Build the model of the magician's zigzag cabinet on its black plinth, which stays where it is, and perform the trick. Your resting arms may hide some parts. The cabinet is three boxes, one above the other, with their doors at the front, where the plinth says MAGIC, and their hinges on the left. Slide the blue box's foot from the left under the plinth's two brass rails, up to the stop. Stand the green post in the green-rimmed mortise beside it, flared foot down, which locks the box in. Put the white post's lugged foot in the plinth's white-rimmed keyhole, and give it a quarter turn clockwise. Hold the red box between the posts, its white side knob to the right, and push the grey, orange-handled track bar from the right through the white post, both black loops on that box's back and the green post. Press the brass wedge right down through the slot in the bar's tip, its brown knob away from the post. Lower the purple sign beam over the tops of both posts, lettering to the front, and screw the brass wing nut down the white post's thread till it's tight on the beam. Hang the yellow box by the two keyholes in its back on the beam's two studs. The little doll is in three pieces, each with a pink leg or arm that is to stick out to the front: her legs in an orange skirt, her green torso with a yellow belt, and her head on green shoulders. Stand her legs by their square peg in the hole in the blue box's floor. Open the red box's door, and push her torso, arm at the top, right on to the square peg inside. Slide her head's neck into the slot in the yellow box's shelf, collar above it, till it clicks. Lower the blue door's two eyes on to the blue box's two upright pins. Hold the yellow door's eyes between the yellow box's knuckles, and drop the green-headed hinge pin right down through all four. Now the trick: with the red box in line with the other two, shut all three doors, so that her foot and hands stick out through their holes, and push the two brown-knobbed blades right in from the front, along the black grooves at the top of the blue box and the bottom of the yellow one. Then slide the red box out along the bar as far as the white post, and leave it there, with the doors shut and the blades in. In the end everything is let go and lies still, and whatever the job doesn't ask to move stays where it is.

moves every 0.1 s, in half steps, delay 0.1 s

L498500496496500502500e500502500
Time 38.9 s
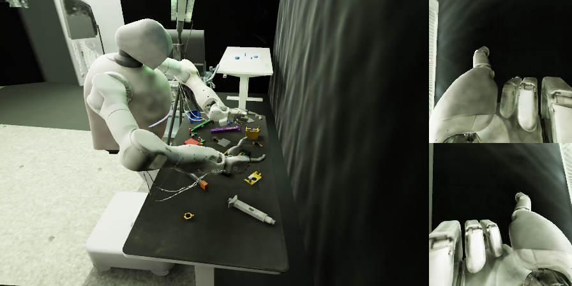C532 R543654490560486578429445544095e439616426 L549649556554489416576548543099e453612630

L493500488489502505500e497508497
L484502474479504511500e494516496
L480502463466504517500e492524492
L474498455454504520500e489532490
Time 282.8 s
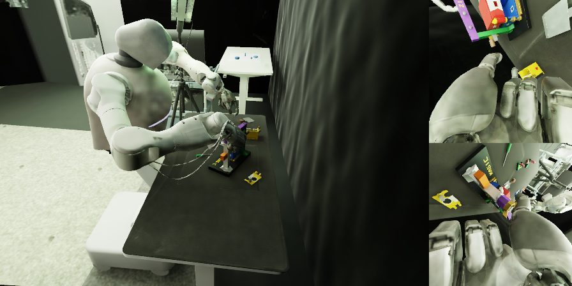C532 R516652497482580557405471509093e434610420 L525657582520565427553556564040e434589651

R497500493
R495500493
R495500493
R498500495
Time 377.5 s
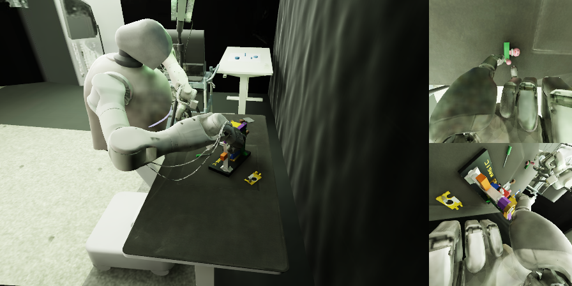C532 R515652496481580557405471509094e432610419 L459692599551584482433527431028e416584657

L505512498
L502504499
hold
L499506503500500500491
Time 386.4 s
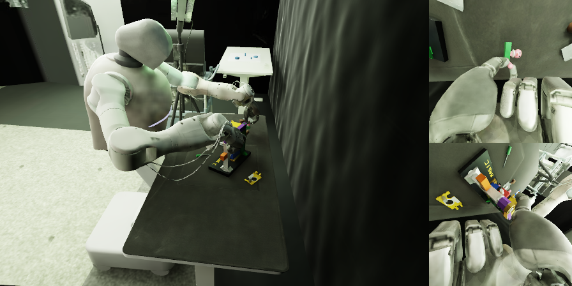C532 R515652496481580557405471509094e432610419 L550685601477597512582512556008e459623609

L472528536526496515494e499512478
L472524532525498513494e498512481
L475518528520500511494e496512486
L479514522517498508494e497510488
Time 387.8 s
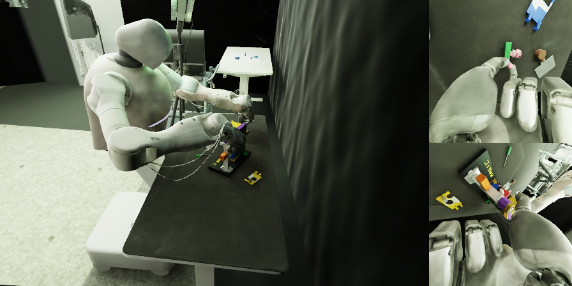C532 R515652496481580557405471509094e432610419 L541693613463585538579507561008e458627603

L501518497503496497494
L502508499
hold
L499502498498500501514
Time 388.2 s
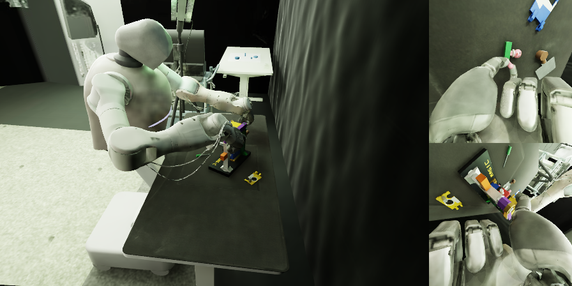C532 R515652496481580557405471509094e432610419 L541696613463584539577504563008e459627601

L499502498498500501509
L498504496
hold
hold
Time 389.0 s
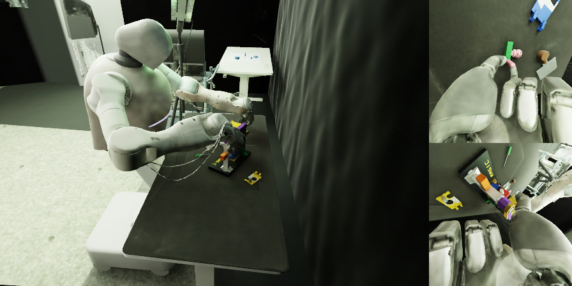C532 R515652496481580557405471509094e432610419 L541695613463585538578505563022e459627601

L515436485
L510460489
L503490497
hold
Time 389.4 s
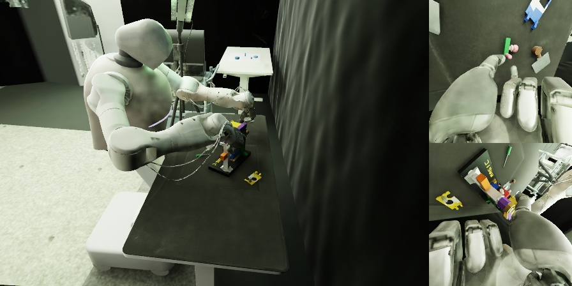C532 R515652496481580557405471509094e432610419 L543687611463585538577505563025e459627601

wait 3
L505498502501502497500e499500503
L522490501498508490500e501494513
L544480500495516483500e504486524
L561470500495524478500e505478533
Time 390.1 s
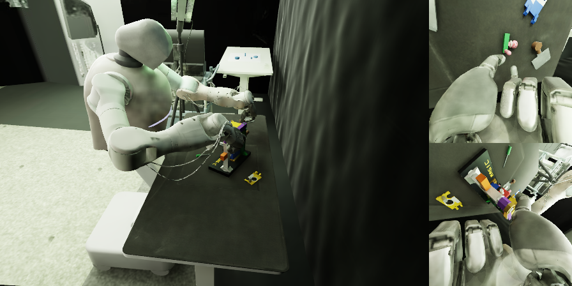C532 R515652496481580557405471509094e432610419 L546686611469587539581502559025e459626603

L570464496495534474500e504474540
L571462493494542472500e502470549
L561464491494550476500e498464555
L545470487495556483500e495460559
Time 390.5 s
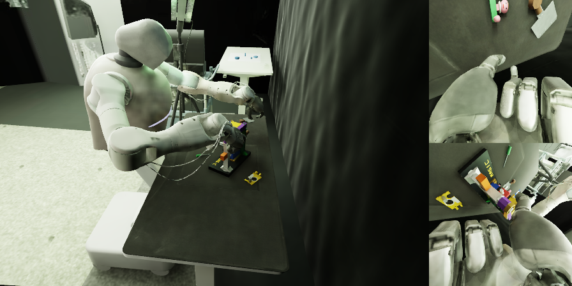C532 R515652496481580557405471509094e432610419 L561678609498592539593487534025e460620612

L524482490498560490500e491456560
L501496493498562496500e489456559
L478512499500562504500e484456557
L454524509502558510500e480458555
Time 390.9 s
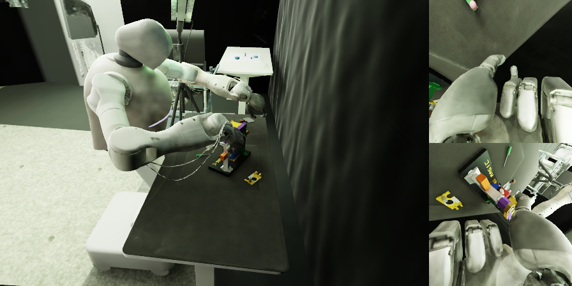C532 R515652496481580557405471509094e432610419 L564676606521592532598482489025e458611625

L436530517502554514500e474460551
L424534527501548517500e474464544
L423534529499540518500e475470537
L430528529499532518500e478476529
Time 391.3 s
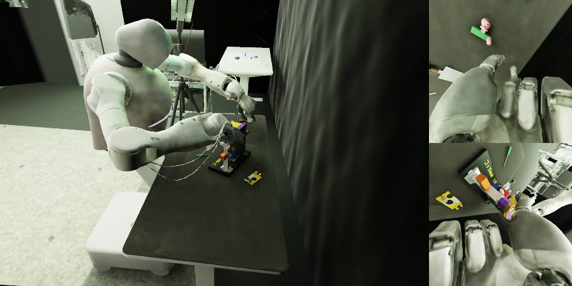C532 R515652496481580557405471509094e432610419 L549683610521595524587493451025e453603635

L444520522499524513500e483482521
L466510513499512507500e489490514
L487504506e496496506
hold
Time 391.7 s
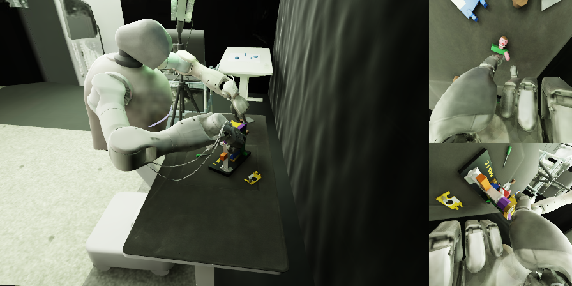C532 R515652496481580557405471509094e432610419 L538687614516596521579500439025e450600639

hold
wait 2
L502510499500502500500
L503522501
L501522502
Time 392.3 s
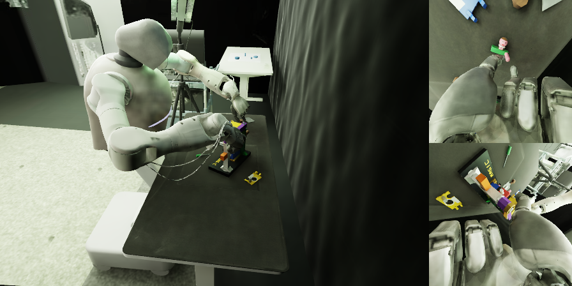C532 R515652496481580557405471509094e432610419 L539688614517596521579500439025e450600638

L501520502e516494486
L503520501e520490485
L505516502
L503512501
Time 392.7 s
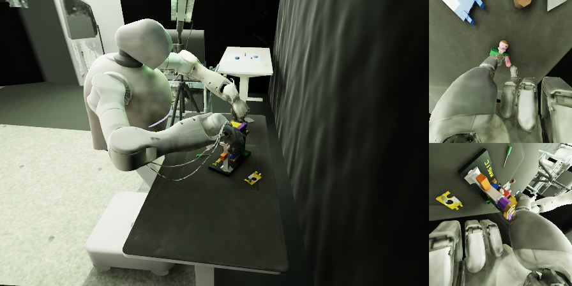C532 R515652496481580557405471509094e432610419 L539693615517596521579500438025e453600636

L500504500
hold
L498506496501502502491
L498512495501502502491
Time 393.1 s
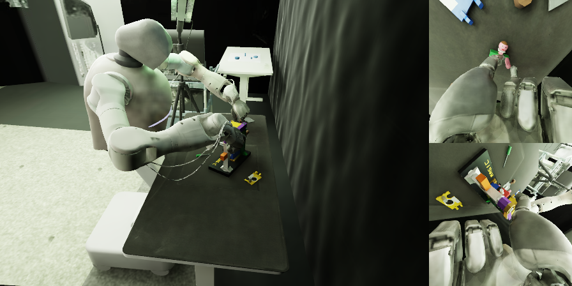C532 R515652496481580557405471509094e432610419 L539694615516596521579500438024e454600635

L498508496500500500478
L500502500500500500482e505492498
L500500500500500500494e505490498
L500500500502500499494
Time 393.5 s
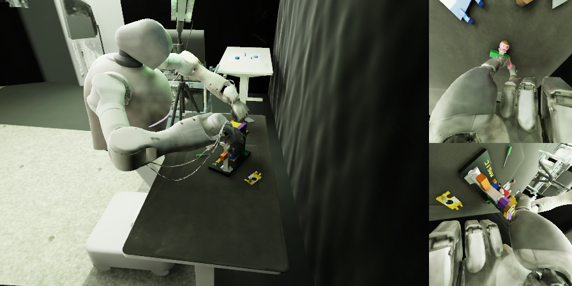C532 R515652496481580557405471509094e432610419 L539695614516596521578500438008e454600634

L500500500500500500494
L500470500
L499440498
L502460504
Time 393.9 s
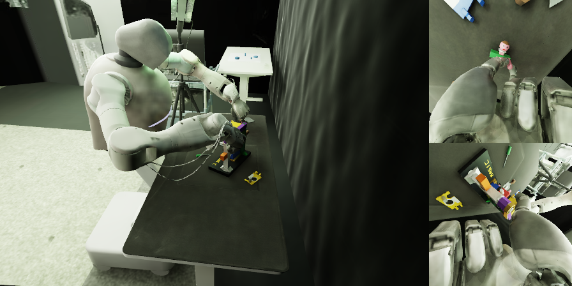C532 R515652496481580557405471509094e432610419 L539691614516597521578500438008e454598635

L500492504
hold
hold
L498502496e498500501
L494502487494496501494e497502503
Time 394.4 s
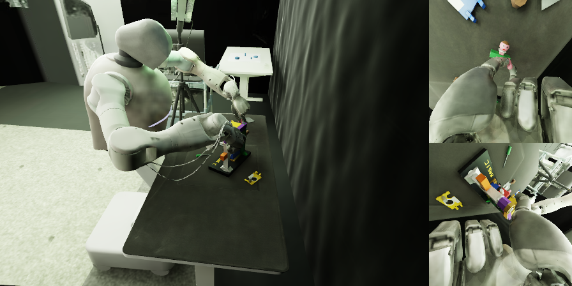C532 R515652496481580557405471509094e432610419 L539687614516596521578500438008e453596637

L490502476486492502494e493502505
L485504465479490503494e492504506
L481504456473486503494e489508509
L478500449467482505494e485508511
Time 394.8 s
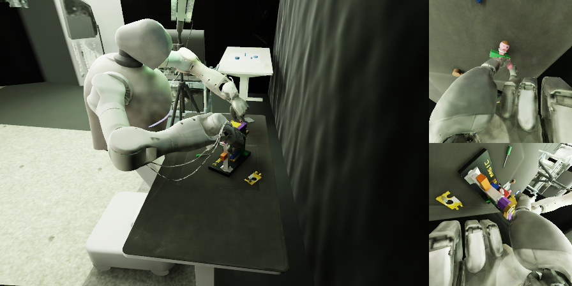C532 R515652496481580557405471509094e432610419 L536688607514599509582494443008e451597638

L475498443464478507494e485508511
L474494441460476509494e481510512
L473490442457474512494e480510513
L471486443456470515494e478510514
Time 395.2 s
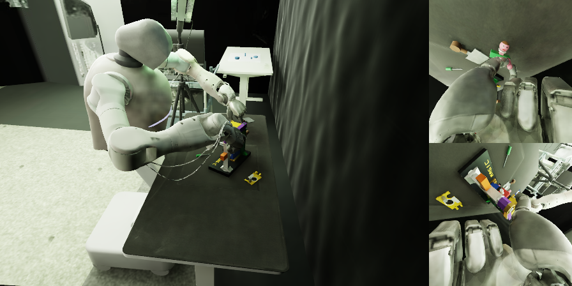C532 R515652496481580557405471509094e432610419 L531686593508598482591485462008e447599641

L472480445457468517494e476508515
L471478449457466521494e476506515
L470476456458466523494e474506516
L470476461457464526494e472506516
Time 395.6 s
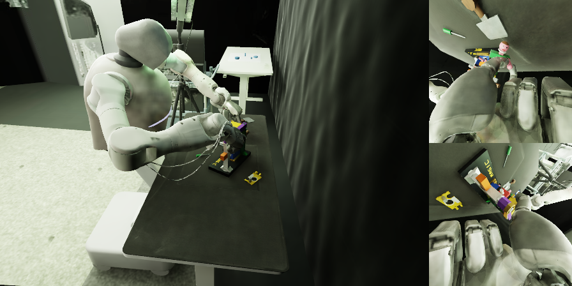C532 R515652496481580557405471509094e432610419 L525681581503587451599491490008e442601644

L470476465457464527494e473504514
L469478470461468530494e475502513
L468478472463468531494e475500513
L467480475466470532494e475500513
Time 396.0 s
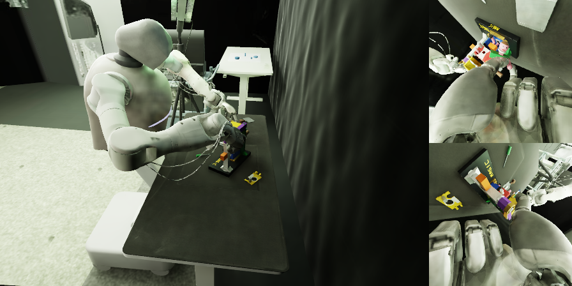C532 R515652496481580557405471509094e432610419 L519674573502568427598514516008e437602647

L467482479468472531494e477500512
L466484482471476533494e479498511
L469486483474480531494e480498509
L469488485478482529494e484496507
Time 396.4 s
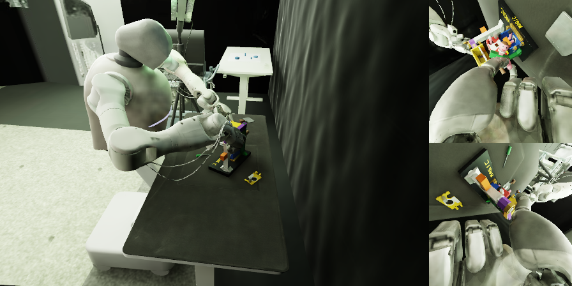C532 R515652496481580557405471509094e432610419 L513669568504549413587541528008e432601649

L472492486481484526494e485496506
L475492489484486522494e487498506
L478494490486490519494e491496504
L486496493490494513494e495498502
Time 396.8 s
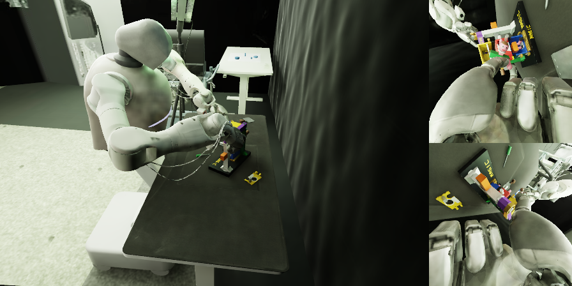C532 R515652496481580557405471509094e432610419 L508666565506537407574561529008e429601651

L492498497495496509494e496500502
L495502498e498500501
hold
hold
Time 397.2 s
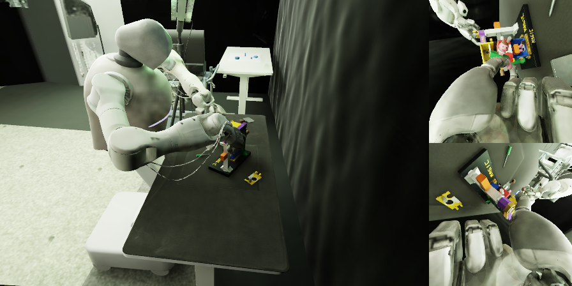C532 R515652496481580557405471509094e432610419 L507666565507534406570565529008e428601651

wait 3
Le500500500
L499500498497498503494e502500499
L500500496493494510494e502502499
L501502493490492513494e503506497
L500504489486490517494e503508497
L499504487482488523494e505508496
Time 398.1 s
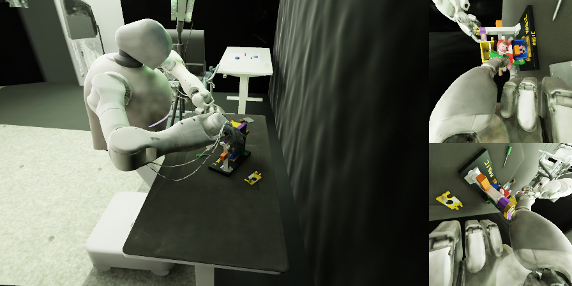C532 R515652496481580557405471509094e432610419 L507666563509529405563572528008e429601651

L498504486481486526494e505510496
L497504484478486529494e505512496
L496504480475484533494e506512493
L495504478473484534494e506512493
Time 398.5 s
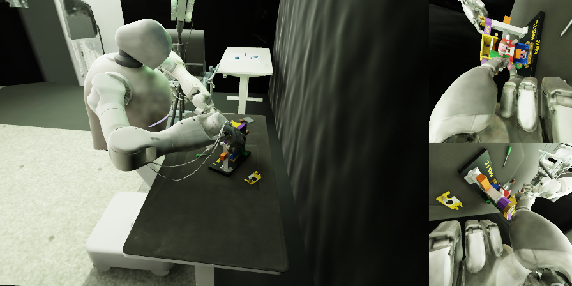C532 R515652496481580557405471509094e432610419 L507667561514516402544587521008e430604650

L497504477472482536494e508514492
L496502476471482539494e508514492
L495500474469484540494e505516491
L495500474467484540494e505516491
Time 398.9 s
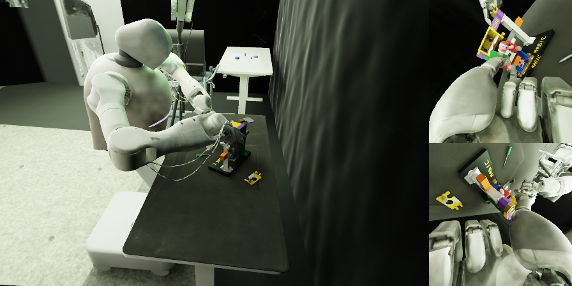C532 R515652496481580557405471509094e432610419 L507667556525500403515599504008e431607648

L494498472466482541494e507516490
L496494471466484541494e507516490
L497494473466484541494e505516491
L497492473466484541494e505516491
